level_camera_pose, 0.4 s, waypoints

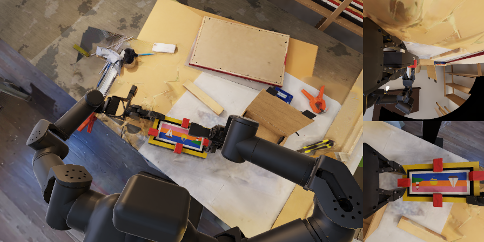R 132 881 165, -13 99 4, 25 0 97, 47. L -79 896 279, 97 14 -21, 14 -99 -3, 56. Camera 957, 1 96 29, 100 -1 0
R533720291487599504525500597047 L480724320597514479514401497056

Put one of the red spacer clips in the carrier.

R533721291487599504525500597000 L480724320597515479514401497015
